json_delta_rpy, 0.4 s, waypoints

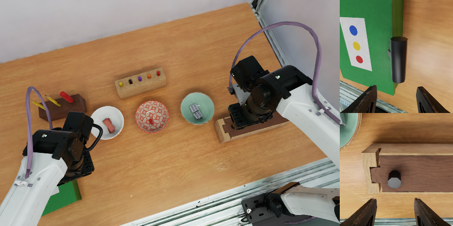R 261 -261 127, -2 0 -100, -3 -100 0, 41. L 263 258 107, -5 38 -92, 10 -92 -38, 43. Camera 153 -3 759, 29 -9 -95, -29 -96 0

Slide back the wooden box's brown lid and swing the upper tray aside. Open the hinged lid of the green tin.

{"right": {"position": {"x": 5.5, "y": 2.3, "z": -32.4}, "rotation": {"roll": -0.2, "pitch": -0.4, "yaw": 0.2}}, "left": {"position": {"x": 7.1, "y": 4.1, "z": -9.2}, "rotation": {"roll": -0.3, "pitch": -0.4, "yaw": 0.1}, "grip": 0.45}}
